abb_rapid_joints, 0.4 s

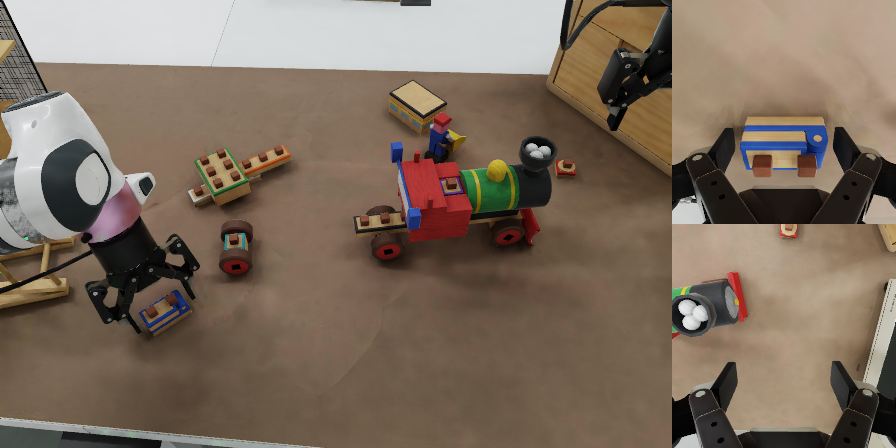R joints -44 -11 46 -113 5 105 0, 519 -322 251, 0 -1 -100, 5 -100 1, 80. L joints 16 -9 -24 -152 -24 127 -31, 340 312 12, -25 -23 -94, 68 -73 0, 86. Camera -7 -2 703, 61 9 -79, 9 -100 -4
T_ROB_R: MoveAbsJ [-44.0,-11.3,46.2,-113.5,5.3,105.2,-0.1], vmax, fine, tool0;
T_ROB_R: g_MoveTo 79.8;
T_ROB_L: MoveAbsJ [16.3,-9.3,-24.4,-152.5,-23.8,127.2,-30.7], vmax, fine, tool0;
T_ROB_L: g_MoveTo 85.6;

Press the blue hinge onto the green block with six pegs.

T_ROB_R: g_MoveTo 79.7;
T_ROB_L: MoveAbsJ [16.3,-9.3,-24.4,-152.7,-23.9,127.4,-30.2], vmax, fine, tool0;
T_ROB_L: g_MoveTo 85.3;
